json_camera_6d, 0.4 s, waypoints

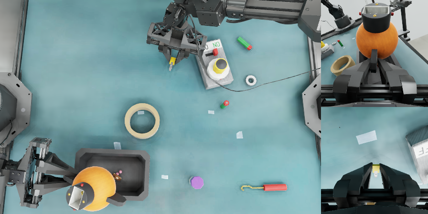R 37 -141 798, -7 41 91, 96 26 -4, 13. L -203 161 643, 97 18 16, -20 97 13, 10. Camera 781, 2 -20 -98
{"right": {"position": [0.037, -0.141, 0.798], "rotation": [0.254, -0.875, 0.413, 0.965, 0.260, -0.042], "gripper": 0.013}, "left": {"position": [-0.203, 0.161, 0.643], "rotation": [0.129, 0.155, -0.979, -0.202, 0.971, 0.127], "gripper": 0.010}}

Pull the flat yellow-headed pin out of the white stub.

{"right": {"position": [0.037, -0.141, 0.798], "rotation": [0.254, -0.874, 0.414, 0.964, 0.262, -0.037], "gripper": 0.000}, "left": {"position": [-0.202, 0.149, 0.652], "rotation": [0.157, 0.051, -0.986, -0.181, 0.983, 0.022], "gripper": 0.000}}
